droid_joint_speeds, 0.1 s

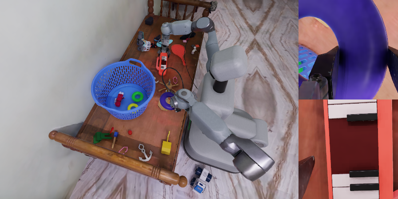R joints -108 -37 40 67 48 29 -71, 456 -493 69, -5 25 -97, 98 21 0, 85. L joints 42 47 -45 -132 -63 -16 68, 233 135 282, 12 -33 -94, -61 72 -33, 39. Camera 241 638 1180, 16 -49 -86, -95 -31 0

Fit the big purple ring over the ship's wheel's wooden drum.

[0.00, 0.00, 0.00, 0.00, 0.00, 0.00, 0.00, 0.16, 0.13, 0.17, -0.24, 0.00, -0.10, 0.07, -0.11, 1.00]
